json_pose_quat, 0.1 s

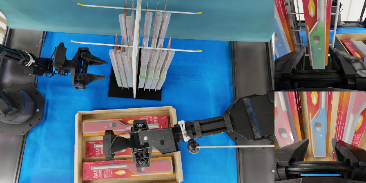R -111 -35 89, -1 -2 -100, 99 12 -1, 50. L 143 121 156, -1 -100 1, -100 1 1, 50. Camera -141 -16 916, 27 1 -96, 6 -100 1
{"right": {"position": [-0.111, -0.035, 0.089], "rotation": [0.004, 0.662, 0.749, -0.009], "gripper": 0.050}, "left": {"position": [0.143, 0.121, 0.156], "rotation": [0.508, 0.498, -0.499, 0.495], "gripper": 0.050}}

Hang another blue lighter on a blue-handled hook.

{"right": {"position": [-0.111, -0.036, 0.087]}}
